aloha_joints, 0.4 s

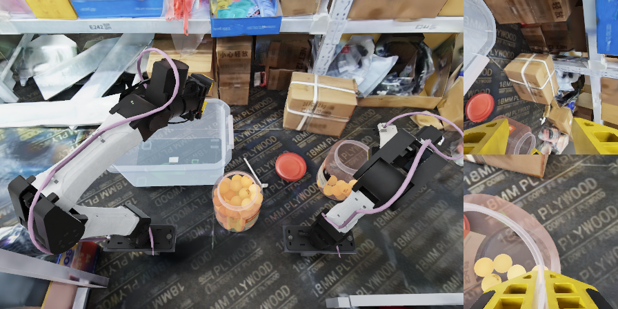R joints -50 91 48 -23 -26 -49, 269 -480 221, 57 1 -82, 7 -100 4, 3. L joints -34 69 67 -31 -3 -88, 314 67 458, 73 -42 -53, 42 -33 84, 47. Camera -197 -12 1011, 50 1 -86, 1 -100 0
[-0.594, 1.202, 1.178, -0.538, -0.057, -1.539, 0.50, -0.878, 1.594, 0.836, -0.403, -0.455, -0.862, 0.04]

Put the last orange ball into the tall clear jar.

[-0.594, 1.202, 1.178, -0.538, -0.057, -1.539, 0.50, -0.881, 1.624, 0.811, -0.404, -0.464, -0.883, 0.00]
